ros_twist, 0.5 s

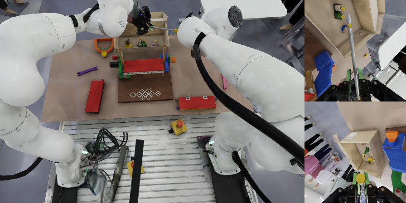R 489 -194 285, 60 36 -72, -80 29 -52, 19. L 548 -55 267, 33 -50 -80, 80 -30 52, 16. Camera -193 -21 939, 43 -2 -90, -7 -100 -1

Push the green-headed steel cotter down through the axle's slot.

right_twist: {linear: {x: -0.001, y: 0.001, z: 0.001}, angular: {x: 0.00, y: 0.00, z: 0.00}}
right_gripper: {position: 0.000}
left_twist: {linear: {x: -0.004, y: 0.009, z: 0.013}, angular: {x: 0.00, y: 0.00, z: 0.00}}
left_gripper: {position: 0.019}
